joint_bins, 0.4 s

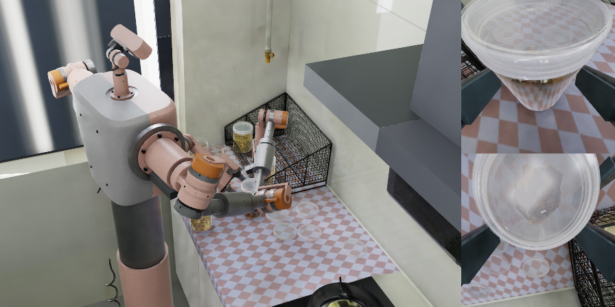R joints 151 -101 -127 -59 29 113 -107, 472 -55 134, 1 -1 -100, 52 85 0, 76. L joints -92 -86 145 -107 -9 50 5, 433 -15 91, 41 -71 -58, -87 -50 -1, 77. Camera -549 -1267 1354, 49 67 -56, 81 -59 0

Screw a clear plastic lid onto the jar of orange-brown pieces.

121 128 136 121 118 132 185 228 128 128 128 128 128 128 127 228
